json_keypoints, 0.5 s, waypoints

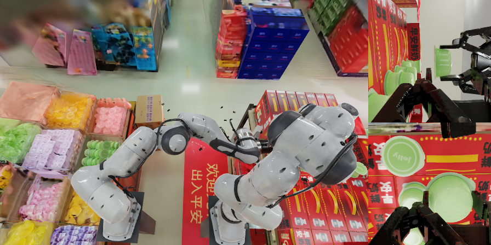R 332 -676 328, -1 0 -100, 100 -1 -1, 62. L 331 -590 330, 15 -99 0, 0 0 100, 59. Camera -142 -35 1321, 51 1 -86, 4 -100 1
{"right": {"points": [332.4, -676.5, 448.0, 290.8, -675.6, 328.3, 372.4, -676.5, 327.7]}, "left": {"points": [313.9, -471.3, 330.4, 331.4, -590.1, 369.5, 331.2, -590.0, 290.8]}}

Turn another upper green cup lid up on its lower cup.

{"right": {"points": [331.9, -656.5, 449.0, 301.1, -656.2, 329.2, 360.9, -656.4, 328.8]}, "left": {"points": [313.9, -471.3, 330.3, 331.4, -590.2, 369.2, 331.1, -590.0, 290.7]}}
